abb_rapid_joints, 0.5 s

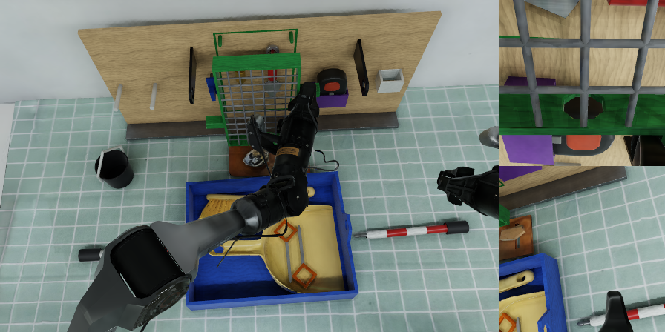R joints -18 62 -52 26 52 -16, 284 -310 243, 60 15 -79, -12 -95 -27, 43. L joints -53 129 -91 -54 -47 -50, 484 -93 209, 97 -25 -3, 4 3 100, 18. Camera 12 -9 858, 45 3 -89, 0 -100 -4
T_ROB_R: MoveAbsJ [-18.2,62.0,-51.9,25.9,52.1,-15.8], vmax, fine, tool0;
T_ROB_R: g_MoveTo 42.7;
T_ROB_L: MoveAbsJ [-53.1,128.6,-90.9,-54.3,-47.3,-49.8], vmax, fine, tool0;
T_ROB_L: g_MoveTo 17.9;

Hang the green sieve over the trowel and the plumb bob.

T_ROB_R: g_MoveTo 43.6;
T_ROB_L: MoveAbsJ [-51.5,129.3,-93.4,-52.1,-45.8,-48.5], vmax, fine, tool0;
T_ROB_L: g_MoveTo 0.0;
